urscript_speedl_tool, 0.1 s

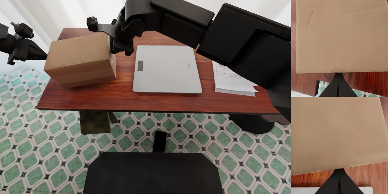R -121 324 380, -55 82 17, -8 -25 96, 0. L -352 325 351, 54 80 26, 9 24 -97, 0. Base. Camera 432, -1 87 50, 100 1 0

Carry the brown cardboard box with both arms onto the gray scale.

speedl(in_tool([0.004, 0.006, -0.013, 0.00, 0.00, 0.00]), a=5) # right
rq_move(255) # right
speedl(in_tool([0.009, 0.000, -0.006, 0.00, 0.00, 0.00]), a=5) # left
rq_move(255) # left
set_base([0.000, 0.000, 0.00])
